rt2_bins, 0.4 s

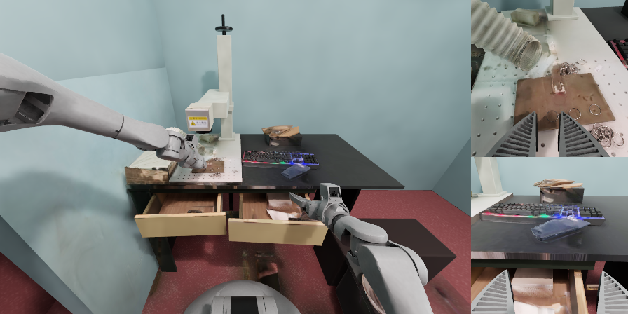R 423 -270 9, 91 0 -41, 0 -100 0, 119. L 595 200 44, 71 -9 -70, -13 -99 0, 30. Base. Camera -121 26 510, 87 0 -50, 0 -100 0

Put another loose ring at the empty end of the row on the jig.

0 128 128 128 128 128 128 3 119 137 129 128 128 132 187 128 128 128
